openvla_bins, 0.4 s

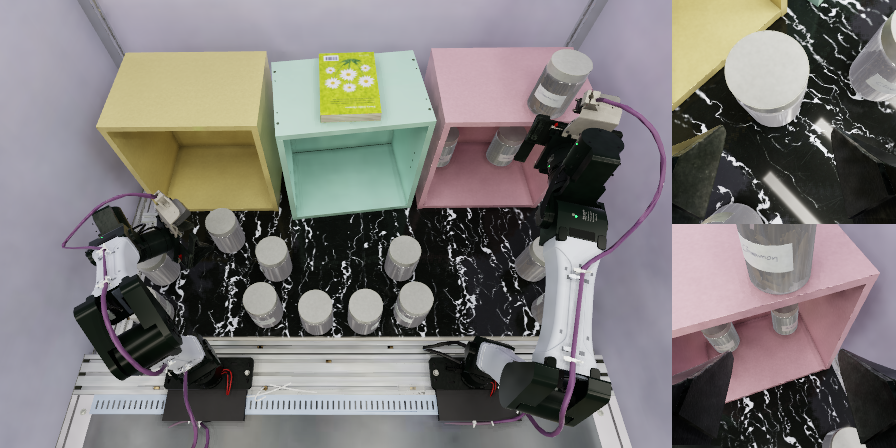R 423 -160 756, 30 -73 61, 95 27 -15, 86. L -335 31 957, 65 -32 69, 69 63 -35, 87. Camera 974, -1 -49 -87

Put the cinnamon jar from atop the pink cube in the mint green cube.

133 108 111 135 129 124 255 121 128 143 128 138 149 255
